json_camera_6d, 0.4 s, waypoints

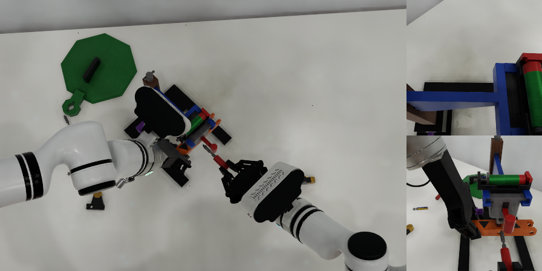R 47 62 940, -53 -35 77, 71 -67 19, 11. L -48 35 971, 24 3 97, 71 68 -19, 23. Camera 1038, 0 -29 -96
{"right": {"position": [0.047, 0.062, 0.940], "rotation": [-0.453, -0.652, -0.607, 0.714, -0.674, 0.190], "gripper": 0.011}, "left": {"position": [-0.048, 0.035, 0.971], "rotation": [0.666, -0.733, -0.141, 0.708, 0.680, -0.192], "gripper": 0.023}}

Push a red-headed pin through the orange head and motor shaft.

{"right": {"position": [0.046, 0.059, 0.935], "rotation": [-0.454, -0.651, -0.608, 0.714, -0.674, 0.190], "gripper": 0.000}, "left": {"position": [-0.048, 0.035, 0.971], "rotation": [0.668, -0.731, -0.140, 0.707, 0.682, -0.190], "gripper": 0.000}}
